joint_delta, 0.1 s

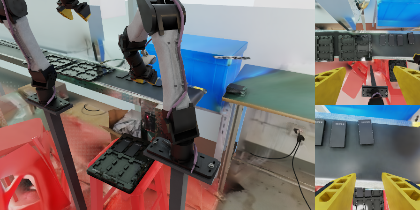R joints 57 113 76 -34 28 47, 299 6 64, 55 -1 -83, 7 -100 6, 51. L joints 13 77 97 -83 5 10, 271 359 310, 46 2 -89, 3 -100 0, 94. Camera -407 -476 439, 74 45 -50, 52 -86 0

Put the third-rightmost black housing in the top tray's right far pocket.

R459538558536464434499
